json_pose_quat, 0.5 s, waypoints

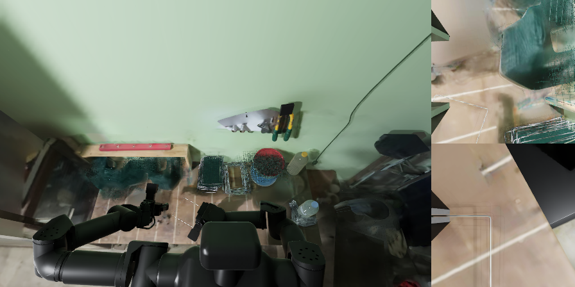R 240 103 46, 1 0 -100, 44 90 0, 3. L 291 343 175, 42 -5 -91, -10 -100 1, 70. Camera 21 23 1329, 49 3 -87, 4 -100 -1
{"right": {"position": [0.240, 0.103, 0.046], "rotation": [0.003, 0.227, 0.974, 0.001], "gripper": 0.003}, "left": {"position": [0.291, 0.343, 0.175], "rotation": [0.014, 0.975, -0.048, 0.215], "gripper": 0.070}}

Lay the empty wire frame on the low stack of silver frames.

{"right": {"position": [0.246, 0.073, 0.164], "rotation": [0.001, 0.379, 0.926, 0.001], "gripper": 0.000}}
